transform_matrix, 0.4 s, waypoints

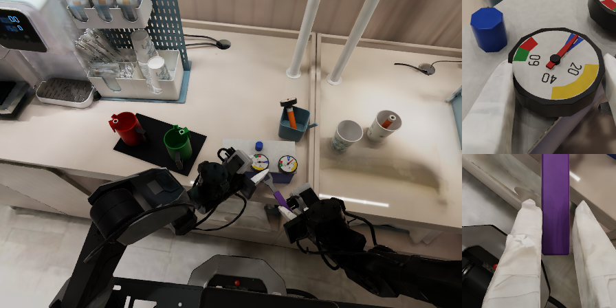R 269 -90 106, 58 41 -71, 58 -82 0, 16. L 374 -9 109, 68 -65 -33, -69 -72 0, 50. Camera 69 30 762, 45 4 -89, 10 -100 0
right matrix: 0.578 0.576 0.578 0.269 0.405 -0.818 0.410 -0.090 0.709 -0.003 -0.706 0.106; gripper: 0.016
left matrix: 0.241 -0.691 0.682 0.374 -0.227 -0.723 -0.652 -0.009 0.944 0.003 -0.331 0.109; gripper: 0.050

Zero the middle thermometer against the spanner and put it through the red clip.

right matrix: 0.580 0.574 0.578 0.263 0.407 -0.819 0.405 -0.096 0.706 0.000 -0.709 0.105; gripper: 0.000
left matrix: 0.242 -0.688 0.684 0.374 -0.228 -0.726 -0.649 -0.009 0.943 0.001 -0.332 0.136; gripper: 0.009
